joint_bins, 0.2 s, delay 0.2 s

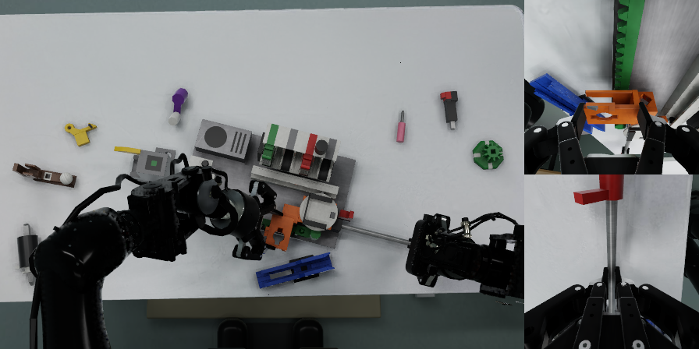R joints 94 -37 -63 101 -109 2 -4, 300 -262 43, 23 21 -95, -95 26 -17, 10. L joints -87 4 37 -65 -74 1 33, 329 4 57, -12 -48 -87, 97 -25 1, 62. Camera 186 27 1243, 21 0 -98, -1 -100 0

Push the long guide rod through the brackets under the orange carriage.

128 130 130 128 131 130 128 0 128 128 128 128 128 128 128 62
